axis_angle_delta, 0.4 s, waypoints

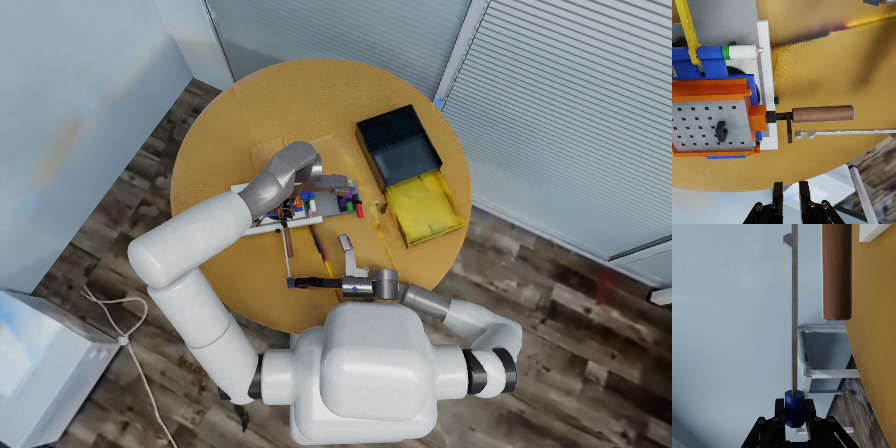R 225 167 141, 5 100 -1, -1 -1 -100, 18. L 403 185 238, -4 25 -97, -99 -16 0, 14. Camera 38 52 1227, 31 -1 -95, -2 -100 0

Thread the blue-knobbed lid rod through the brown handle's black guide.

right position: -0.2 1.5 0.1; rotation: 0.09 -0.06 -0.99 6.5; gripper: 0.0
left position: 0.0 0.0 0.0; rotation: 0.75 0.13 -0.65 0.4; gripper: 1.4
